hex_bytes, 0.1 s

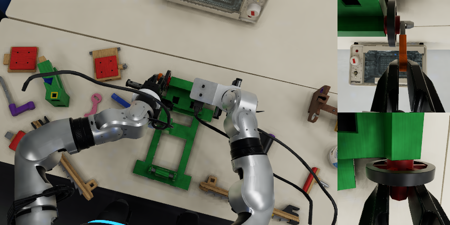R 126 786 256, -16 91 39, 28 -34 90, 17. L -22 726 282, 27 56 79, -95 1 32, 8. Camera 808, 0 97 26, 100 0 0

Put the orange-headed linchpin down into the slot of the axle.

800800800800800800FFF81A80081B800800800FFF
